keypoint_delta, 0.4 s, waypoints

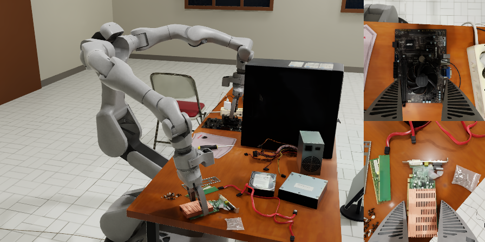R 62 779 1242, 22 97 11, 45 0 -89, 83. L 291 733 2135, -14 99 3, 29 1 96, 102. Camera 807, 0 34 94, 100 0 0

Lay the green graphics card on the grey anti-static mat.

R502500501500500506505500498 L501468503501500505499500496
